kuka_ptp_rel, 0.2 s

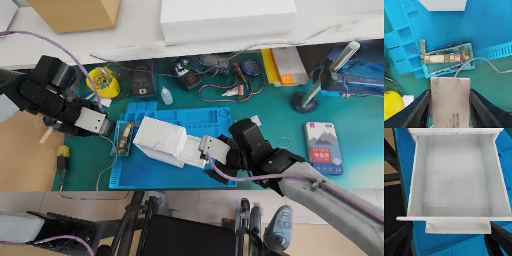R joints 43 110 69 -13 -26 -30, 286 -23 100, 7 69 -72, 99 -13 -2, 76. L joints -6 96 81 -70 11 90, 318 332 171, 7 -20 -98, -99 10 -10, 42. Camera 141 -45 698, 37 15 -92, 17 -98 -9

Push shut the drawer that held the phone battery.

R: PTP_REL {A1 1.04, A2 1.74, A3 2.40, A4 -0.24, A5 0.60, A6 0.83}
R: GRIP(75.6)
L: PTP_REL {A1 2.81, A2 0.06, A3 -2.59, A4 2.06, A5 -0.68, A6 2.68}
L: GRIP(31.1)
